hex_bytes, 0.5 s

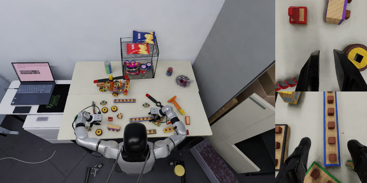R 120 1098 447, -70 71 -7, -9 1 100, 49. L -274 1109 400, 50 87 0, 1 0 -100, 19. Camera 1169, 1 85 53, 100 -2 0

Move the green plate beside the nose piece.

6D87206AD7B67D988367D800800800800800800C3F
